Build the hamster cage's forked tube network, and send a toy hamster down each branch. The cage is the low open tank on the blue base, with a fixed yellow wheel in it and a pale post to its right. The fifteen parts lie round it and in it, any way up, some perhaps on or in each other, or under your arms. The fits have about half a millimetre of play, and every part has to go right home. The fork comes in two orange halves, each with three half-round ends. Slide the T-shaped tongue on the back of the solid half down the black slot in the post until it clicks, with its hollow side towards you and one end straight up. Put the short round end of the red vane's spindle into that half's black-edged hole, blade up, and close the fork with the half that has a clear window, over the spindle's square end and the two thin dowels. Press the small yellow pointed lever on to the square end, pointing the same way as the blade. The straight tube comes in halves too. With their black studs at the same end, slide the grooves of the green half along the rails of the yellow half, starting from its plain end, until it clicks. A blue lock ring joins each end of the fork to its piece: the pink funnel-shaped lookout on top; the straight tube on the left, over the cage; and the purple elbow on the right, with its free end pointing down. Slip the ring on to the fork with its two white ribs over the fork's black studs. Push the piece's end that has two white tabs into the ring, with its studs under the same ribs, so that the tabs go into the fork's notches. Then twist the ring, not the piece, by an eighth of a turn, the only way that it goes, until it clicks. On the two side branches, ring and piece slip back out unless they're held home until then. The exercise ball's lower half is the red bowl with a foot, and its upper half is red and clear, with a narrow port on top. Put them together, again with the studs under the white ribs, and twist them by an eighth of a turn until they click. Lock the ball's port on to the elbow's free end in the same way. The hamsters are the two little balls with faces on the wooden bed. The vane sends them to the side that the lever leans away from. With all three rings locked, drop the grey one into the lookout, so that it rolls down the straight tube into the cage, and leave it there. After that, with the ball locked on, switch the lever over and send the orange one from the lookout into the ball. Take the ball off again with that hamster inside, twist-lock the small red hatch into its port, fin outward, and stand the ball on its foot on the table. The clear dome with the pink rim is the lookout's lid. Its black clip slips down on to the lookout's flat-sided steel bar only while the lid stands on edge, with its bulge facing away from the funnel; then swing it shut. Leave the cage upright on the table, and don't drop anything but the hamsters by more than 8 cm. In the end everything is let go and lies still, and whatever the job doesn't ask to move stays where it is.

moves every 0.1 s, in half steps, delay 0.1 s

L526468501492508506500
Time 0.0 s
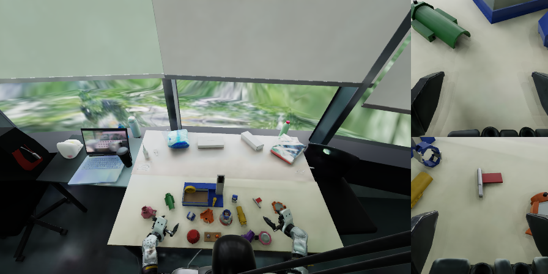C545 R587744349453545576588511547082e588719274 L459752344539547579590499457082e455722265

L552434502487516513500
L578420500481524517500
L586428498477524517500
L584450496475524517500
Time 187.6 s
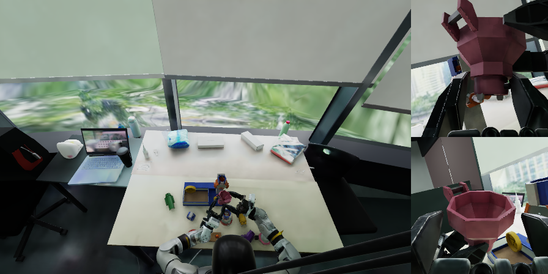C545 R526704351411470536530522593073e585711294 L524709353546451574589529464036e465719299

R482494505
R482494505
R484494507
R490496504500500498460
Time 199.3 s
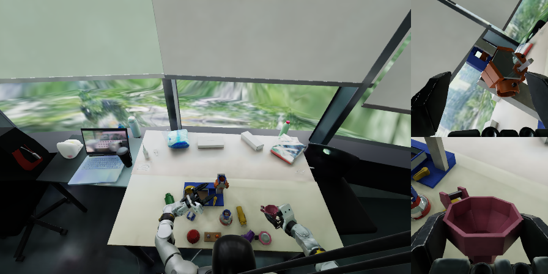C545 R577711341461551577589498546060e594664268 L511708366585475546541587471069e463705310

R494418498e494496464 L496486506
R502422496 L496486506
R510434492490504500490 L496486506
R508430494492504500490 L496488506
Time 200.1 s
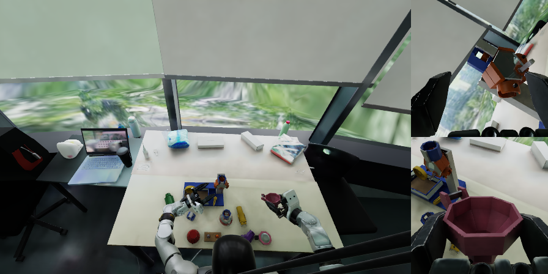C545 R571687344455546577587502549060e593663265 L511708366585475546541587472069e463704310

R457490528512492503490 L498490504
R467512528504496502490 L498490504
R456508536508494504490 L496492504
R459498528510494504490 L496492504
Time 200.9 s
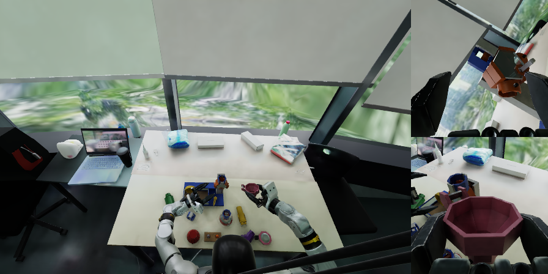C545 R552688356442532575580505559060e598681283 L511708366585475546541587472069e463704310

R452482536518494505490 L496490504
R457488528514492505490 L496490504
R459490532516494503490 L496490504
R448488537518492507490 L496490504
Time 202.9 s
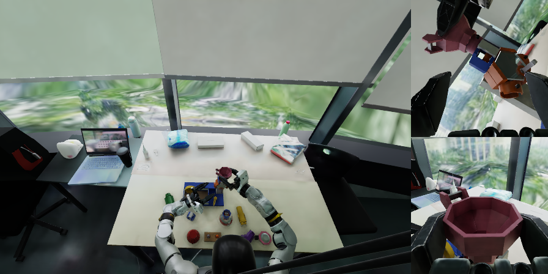C545 R524689377430503571571502570060e580697307 L511707366585474546541587472069e463704310

R480482497508494500490 L498494504
R482482493506494500490 L498494502
R484482493506494498490 L498494504
R484482493506494500490 L498496504
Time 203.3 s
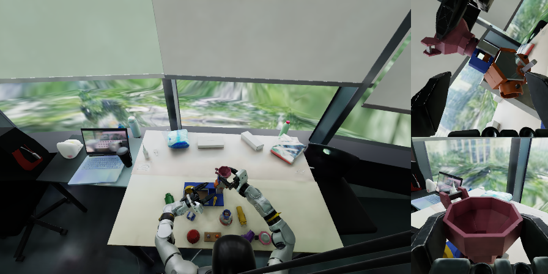C545 R523689378430501571571501570060e579697308 L511707366585474546541587472069e463704310

R484482493506496500490 L498496504
R484482493506496500490 L498494502
R482482491506494500490 L498494502
R482482491506494500490 L498494502
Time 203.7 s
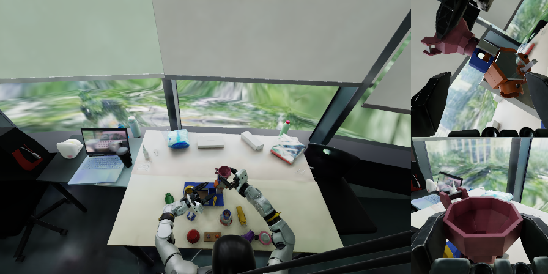C545 R523689378430501571571501570060e579697308 L511707366585474546541587472069e463704310

R482482491506494500490 L496496504
R484482491506494500490 L496496504
R484482491506494500490 L496496504
R484482493506494500490 L498496502
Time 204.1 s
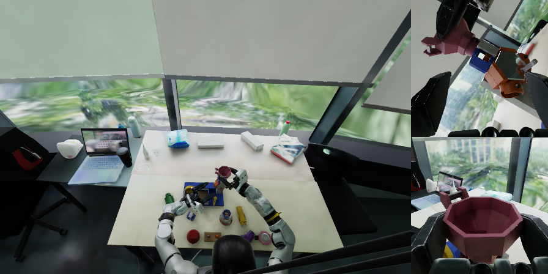C545 R523689378430501571571501570060e579697308 L511707366585475546541587472069e463704310

R484482493506496500490 L498496502
R484482493506496500490 L498496502
R482482491506496500490 L498496502
R482482491506494500490 L498496502
R482482491506494500490 L498496502
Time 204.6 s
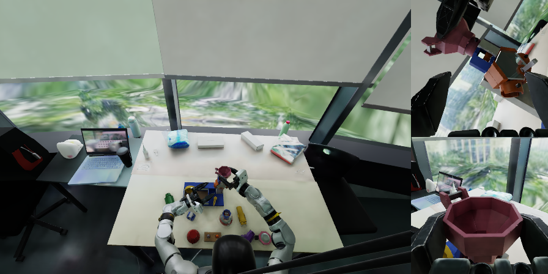C545 R523689378430501571571501570060e579697308 L511707366585475546541587472069e463704310

R484482491506494500490 L498496502
R484482493506494500490 L500496502
R484482493506494500490 L500496502
R484482493506494500490 L498496504
R484482491506494500490 L498496504
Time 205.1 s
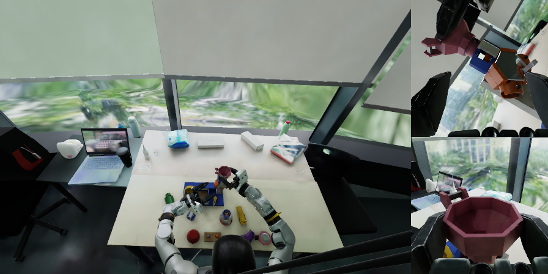C545 R523689378430501571571501570060e579697308 L511707366585474546541587472069e463704310

R484482491506494500490 L496496504
R486484493504496500490 L498494502
R486484493504496500490 L498494502
R486484493504496500490 L498494502
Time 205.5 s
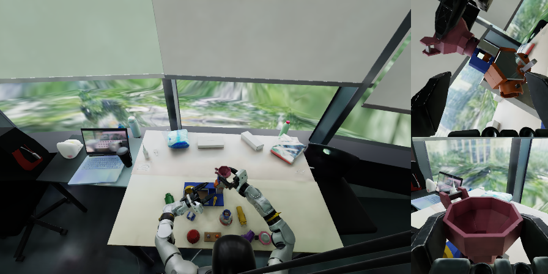C545 R523688378430501571571501570060e579697308 L511707366585474546541587472069e463704310

R486484493504494500490 L496496504
R486484493504494500490 L496496504
R481480489506492502490 L496496504
R475476489508492502490 L498496502
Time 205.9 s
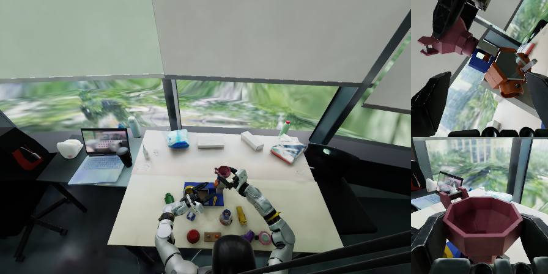C545 R523688378429502571571500571060e579696308 L511707366585474546541587472069e463704310

R477478489508492502490 L498496502
R479480489506492502490 L500494502
R486486491504494502490 L498496502
R490492492 L498496502
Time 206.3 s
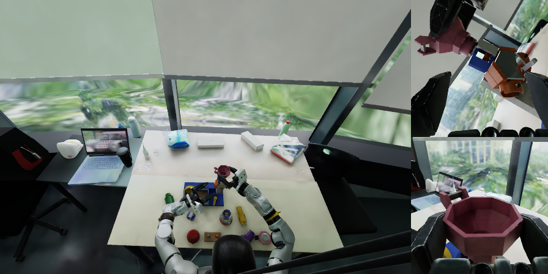C545 R522687378430501571571499570060e579696308 L511707366585474546541587472069e463704310

R494496494500496502490 L498496504
R494498494 L498496502
R494496494 L498496502
R494496492 L498494502
R492496492 L498496502
R492496494 L498496502
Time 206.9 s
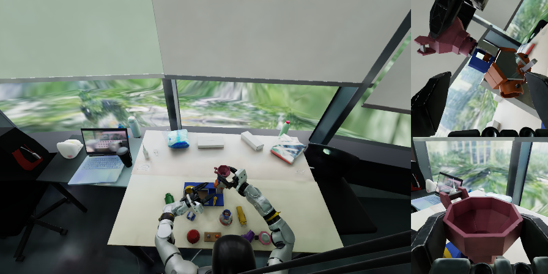C545 R522687378429501571571499571060e579696308 L511707366585474546541587472069e463704310

R492496494 L498496504
R492496494 L498496504
R494496494 L498496504
R492496494 L498496504
R492496494 L498496504
R492496494 L498496504
R492496494 L498494502
R492496494 L498494502
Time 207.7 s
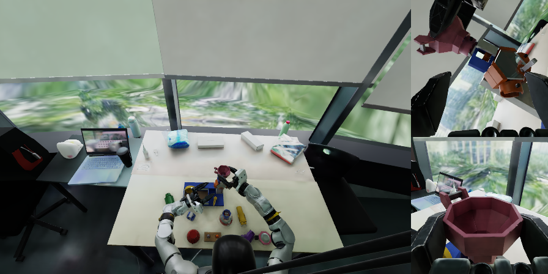C545 R522687378429501571571499571060e579696308 L511707366585474546541587472069e463704310

R494496494 L498494502
R494496494 L498496504
R494496494 L498496504
R494496494 L498496502
